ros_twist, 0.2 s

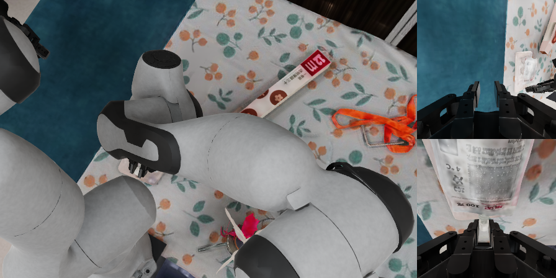R 173 304 44, -48 0 -88, 1 -100 0, 14. L 276 609 155, 3 -58 -82, 4 -81 58, 22. Camera 55 52 1091, 24 13 -96, 49 -87 0

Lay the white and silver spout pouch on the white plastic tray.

right_twist: {linear: {x: 0.000, y: 0.000, z: 0.000}, angular: {x: 0.00, y: 0.00, z: 0.00}}
right_gripper: {position: 0.000}
left_twist: {linear: {x: 0.000, y: 0.000, z: 0.000}, angular: {x: 0.00, y: 0.00, z: 0.00}}
left_gripper: {position: 0.022}
